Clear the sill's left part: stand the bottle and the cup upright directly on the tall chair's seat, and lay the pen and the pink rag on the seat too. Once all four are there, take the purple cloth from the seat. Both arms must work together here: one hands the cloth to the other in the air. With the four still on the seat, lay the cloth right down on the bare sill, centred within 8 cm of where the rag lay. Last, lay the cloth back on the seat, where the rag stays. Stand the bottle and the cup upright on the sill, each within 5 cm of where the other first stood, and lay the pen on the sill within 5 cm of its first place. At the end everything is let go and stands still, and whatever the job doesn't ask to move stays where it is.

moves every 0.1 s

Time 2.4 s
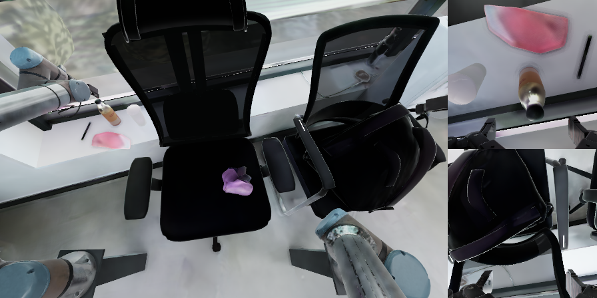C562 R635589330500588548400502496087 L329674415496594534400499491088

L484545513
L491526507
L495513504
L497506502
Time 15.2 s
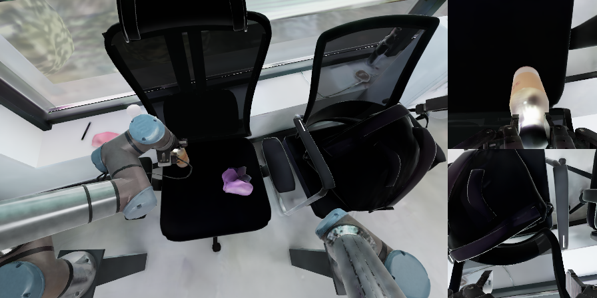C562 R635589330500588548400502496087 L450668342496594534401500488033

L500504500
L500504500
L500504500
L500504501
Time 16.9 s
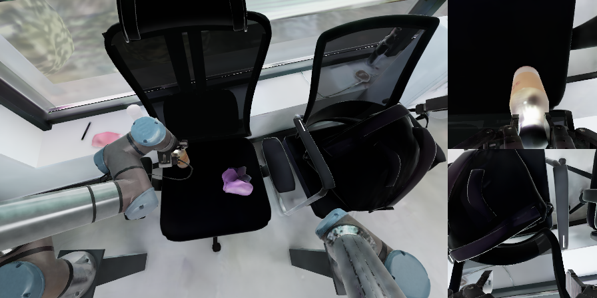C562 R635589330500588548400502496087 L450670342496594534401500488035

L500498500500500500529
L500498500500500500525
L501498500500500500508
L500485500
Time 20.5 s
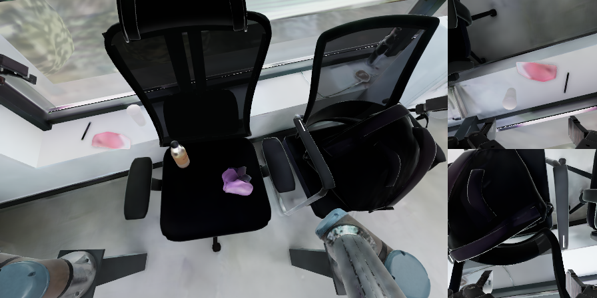C562 R635589330500588548400502496087 L350596356498594534400500496087

hold
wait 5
L501503505
L504513520
L508529543
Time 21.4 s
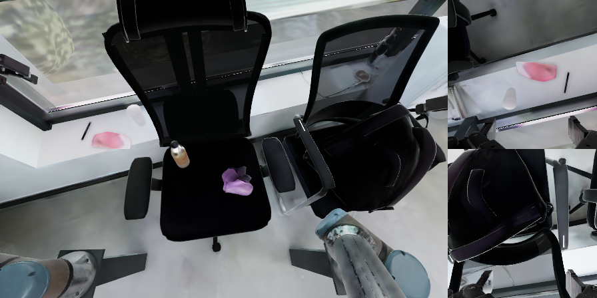C562 R635589330500588548400502496087 L350597358499594534400500496087

L513550569
L519573593
L516563578
L519583589
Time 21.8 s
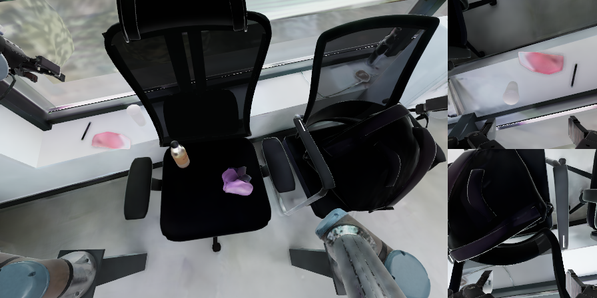C562 R635589330500588548400502496087 L353611376499594534400500496087

L522604596
L518588578
L521610584
L515584560
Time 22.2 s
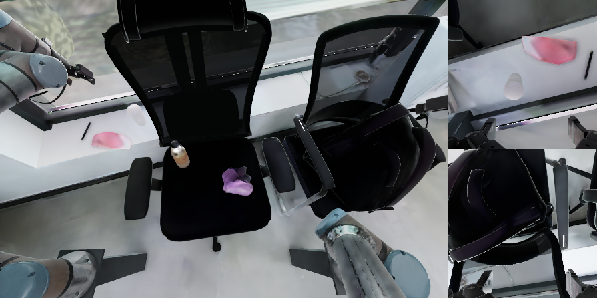C562 R635589330500588548400502496087 L358634397499594534400500496087

L518607565
L520628566
L516607553
L517622550
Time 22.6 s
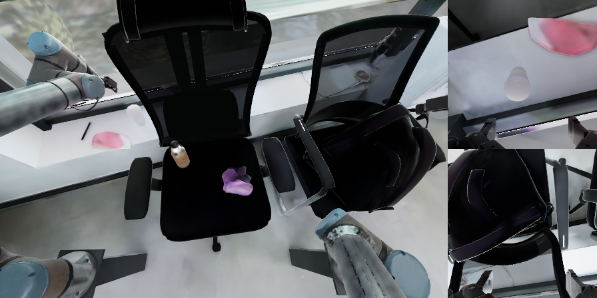C562 R635589330500588548400502496087 L362657410499594534400500496087

L516627543
L513600532
L512601526
L510590519
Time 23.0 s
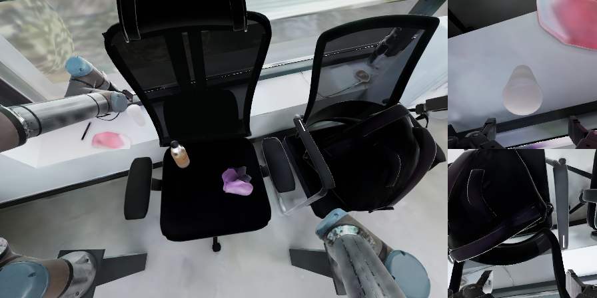C562 R635589330500588548400502496087 L365684420499594534400500496087

L508574514
L506552509
L504532505
L502517503
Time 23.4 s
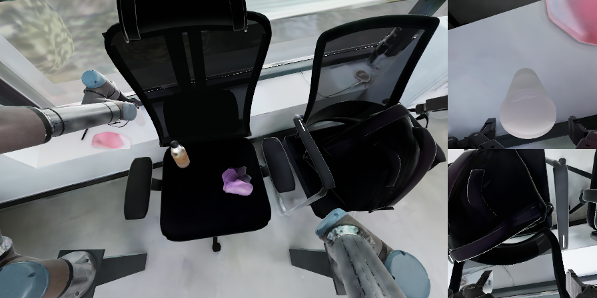C562 R635589330500588548400502496087 L367701423499594534400500496087

L501508502
L501503501
hold
hold
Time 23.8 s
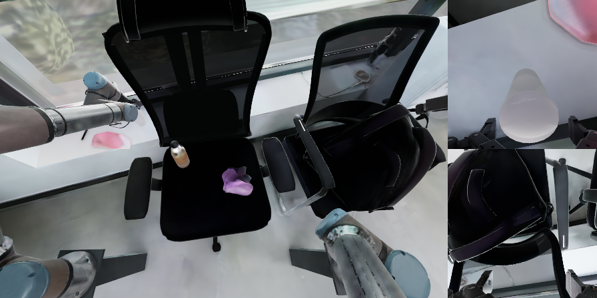C562 R635589330500588548400502496087 L367703423499594534400500496087

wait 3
L500503500
L500506499
L501509499
L501510499
L501511498
L501510498
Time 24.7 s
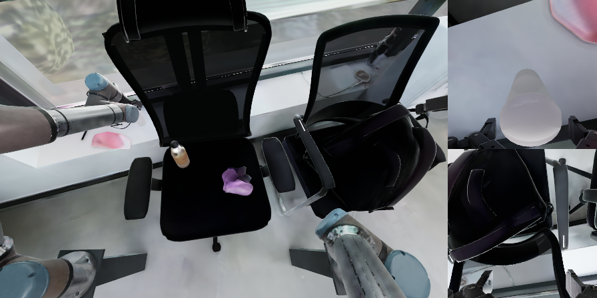C562 R635589330500588548400502496087 L368705423499594534400500496087

L501510498
L501509498
L501509498
L500507498
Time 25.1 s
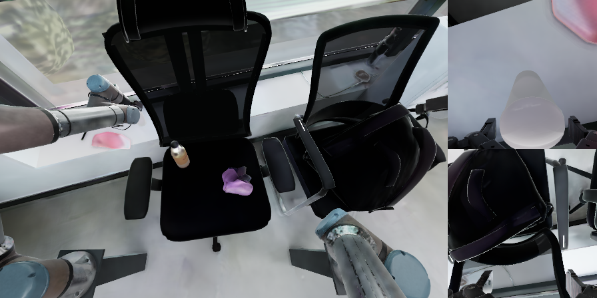C562 R635589330500588548400502496087 L368707423499594534400500496087

L500507498
L500506498
L500506498
L500506498
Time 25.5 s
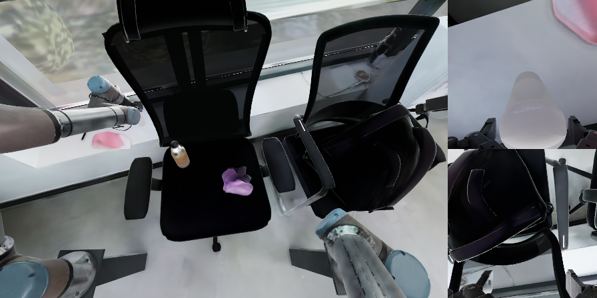C562 R635589330500588548400502496087 L368708423499594534400500496087

L500506498
L499506499
L499506499
L499506499
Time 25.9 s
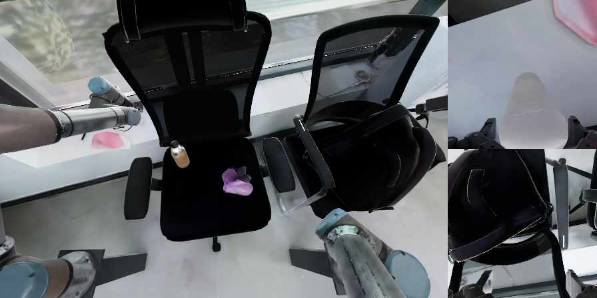C562 R635589330500588548400502496087 L368709423499594534400500496087

L499505499
L499504499
L499504499
L499504499
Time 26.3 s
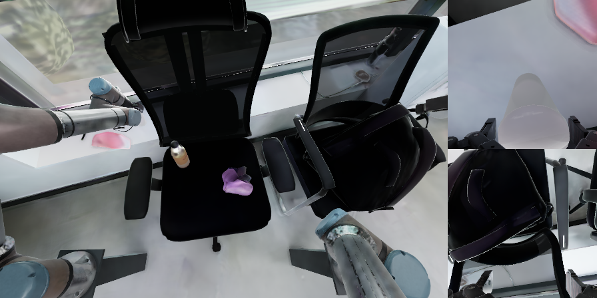C562 R635589330500588548400502496087 L368710423499594534400500496087

L500503499
L500502499500500500460
L500502499500500500460
L499501499500500500460
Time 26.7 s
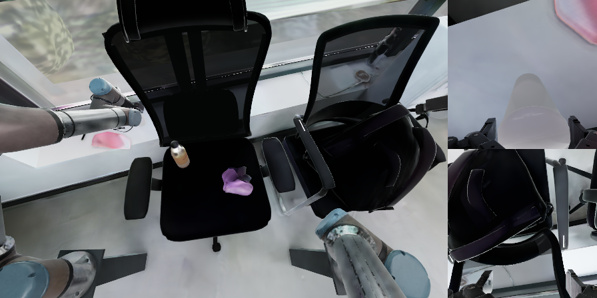C562 R635589330500588548400502496087 L368710423499594534400500496084

hold
L499501499499500500460
L499501499499500500460
L500501499499500500460
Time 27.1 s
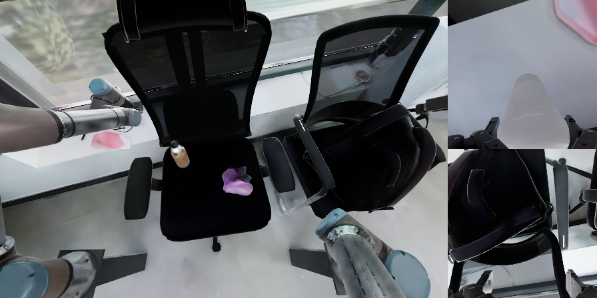C562 R635589330500588548400502496087 L368710423499594534400500496080

hold
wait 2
L500486499
L499472499
L503451492
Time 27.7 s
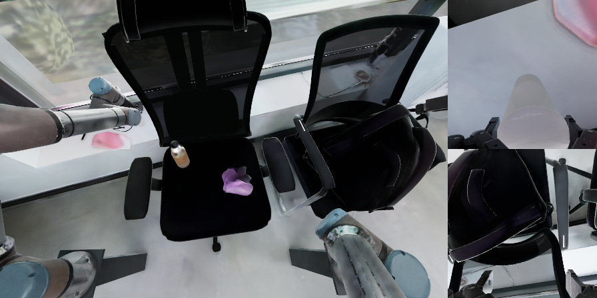C562 R635589330500588548400502496087 L368710423498594533400500496080

L507432486
L516430468
L524432452
L530437440
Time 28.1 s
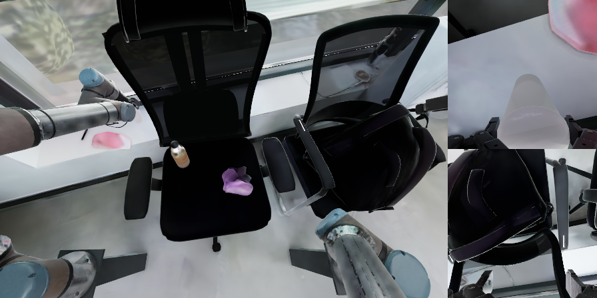C562 R635589330500588548400502496087 L371693416498594533400500496080

L525453450
L526456446
L528456443
L531452436501499500490
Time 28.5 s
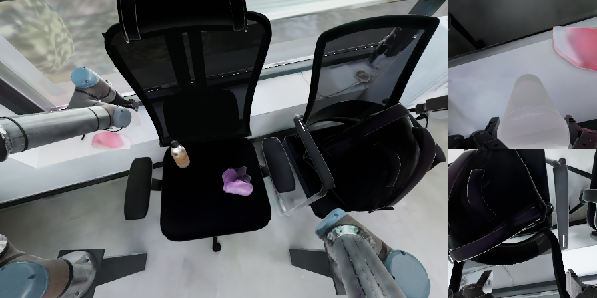C562 R635589330500588548400502496087 L378682403498594533400500496080

L534449430
L526460445
L527459444
L527458442
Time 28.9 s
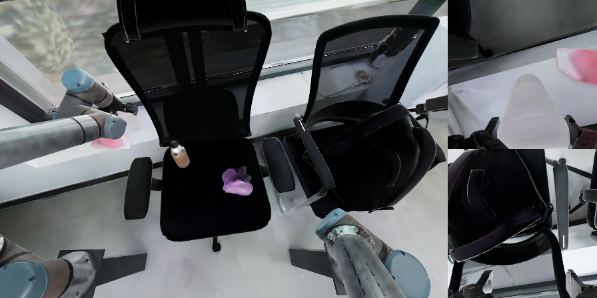C562 R635589330500588548400502496087 L385672388498594534400500495080

L531454436
L533450430
L526460445
L526459443
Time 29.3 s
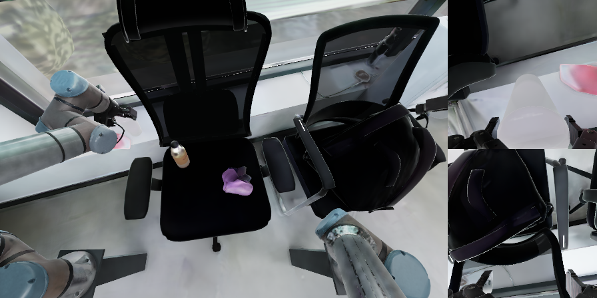C562 R635589330500588548400502496087 L392661373498594534400500495080

L527458441
L531454435500499500490
L533450430
L526461445
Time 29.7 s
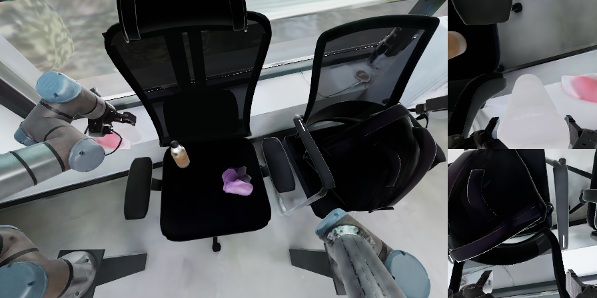C562 R635589330500588548400502496087 L399651358498594534400500495080

L526460444
L527459442
L530455435
L533451430
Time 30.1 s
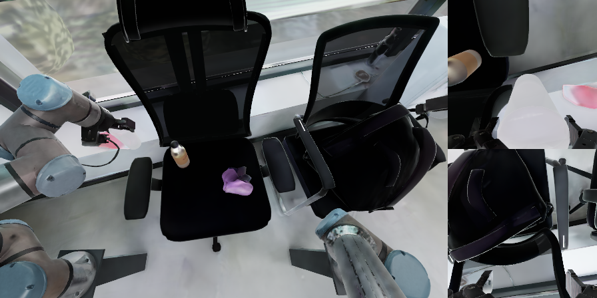C562 R635589330500588548400502496087 L406641344498594534400499494080

L525461445
L526460443
L527459441501499500490
L530454435
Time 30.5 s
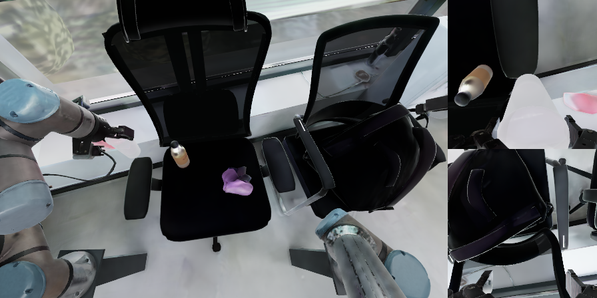C562 R635589330500588548400502496087 L412633331497594533400499494080

L533449430
L525459446
L526458444
L524462449
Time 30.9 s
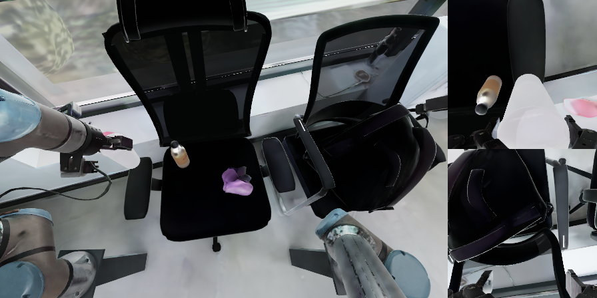C562 R635589330500588548400502496087 L420622315497594534400499494080

L524462449
L518471461
L512479474
L506487485
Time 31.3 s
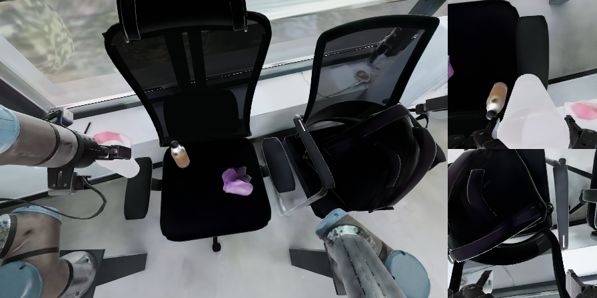C562 R635589330500588548400502496087 L425615305497594534400499494080

L503492493
L502495497
L501496499
L501497499
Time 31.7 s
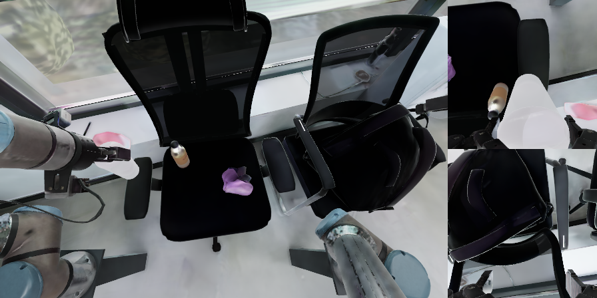C562 R635589330500588548400502496087 L425613303497594534400499494080

hold
hold
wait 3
L503502503
L514506508500499500490
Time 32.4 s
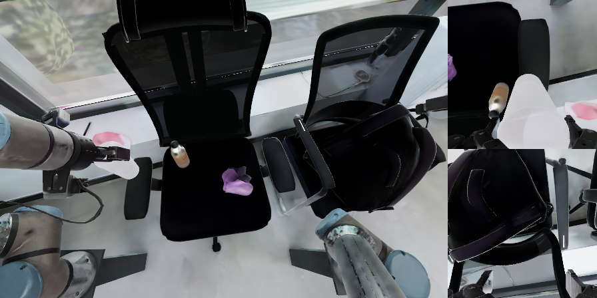C562 R635589330500588548400502496087 L426613303497594534400500493080

L531512516
L550521527
L569532537500498500490
L585546547
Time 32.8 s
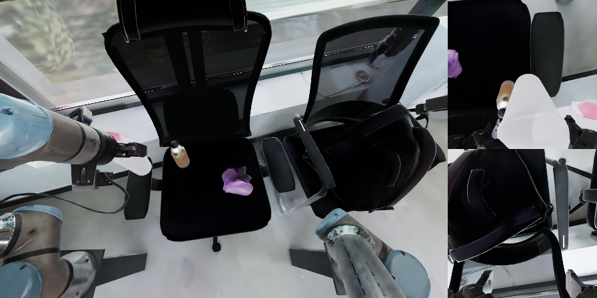C562 R635589330500588548400502496087 L436617309497594535400500492080

L596562556
L576553545
L578567550500499500490
L578580553500498500490
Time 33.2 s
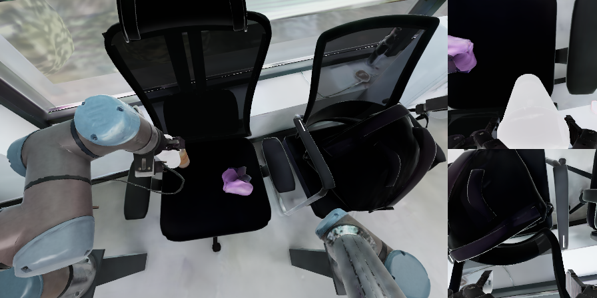C562 R635589330500588548400502496087 L457631321497594535400500491080

L561567543
L563582547
L561594549
L559607552500499500490
